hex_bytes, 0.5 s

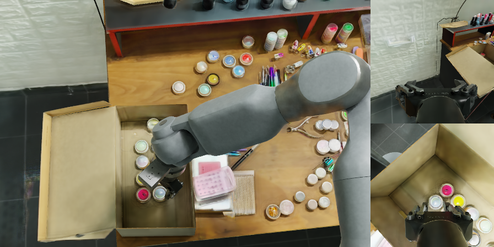R -65 1183 211, -16 97 -18, -74 1 68, 38. L -561 935 101, 23 59 78, 96 1 -29, 102. Camera 1201, 0 95 32, 100 0 0

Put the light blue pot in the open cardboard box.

87F80257C7EB80481385B800800800800800800000
